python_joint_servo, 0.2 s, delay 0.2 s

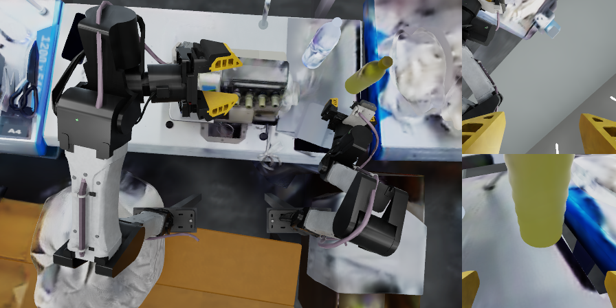R joints -23 99 20 55 -1 0, 360 -372 368, 85 -35 -39, -39 -92 -1, 94. L joints -13 94 118 -64 64 -94, 310 -6 751, 13 -95 -29, 68 -12 72, 56. Camera 161 -9 1166, 7 1 -100, 0 -100 -1
right.servo_j([-0.407, 1.728, 0.357, 0.968, -0.011, -0.008])
right.gripper.move(0.094)
left.servo_j([-0.225, 1.640, 2.059, -1.117, 1.117, -1.648])
left.gripper.move(0.056)

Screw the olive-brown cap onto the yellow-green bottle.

right.servo_j([-0.407, 1.818, 0.431, 1.090, -0.002, -0.009])
